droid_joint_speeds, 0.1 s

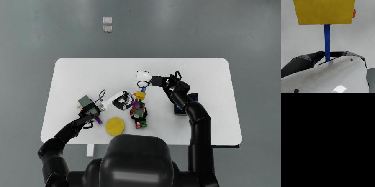R joints 83 -4 -21 35 -115 -11 27, 549 -55 131, 20 -5 -98, 29 96 1, 7, tips -20 121 199, -21 156 219, -32 110 174, -53 115 167, -72 125 156. L joints -35 18 -34 -63 56 -17 -23, 399 10 213, -31 -94 16, 95 -32 -5, 13, tips 30 117 189, 33 168 199, 39 126 149, 60 131 142, 82 135 135. Camera 15 -40 1221, 40 1 -92, -2 -100 -2

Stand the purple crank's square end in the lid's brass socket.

[-0.01, 0.06, 0.01, -0.14, 0.01, -0.03, 0.11, 1.00, 0.000, 0.000, 0.000, 0.000, 0.000, 0.000, 0.000, 0.000, 0.000, 0.000, 0.000, 0.000, 0.000, 0.000, 0.000, 0.00, -0.03, 0.02, 0.05, 0.03, 0.00, -0.06, 1.00, 0.000, 0.000, 0.000, 0.000, 0.000, 0.000, 0.000, 0.000, 0.000, 0.000, 0.000, 0.000, 0.000, 0.000, 0.000]
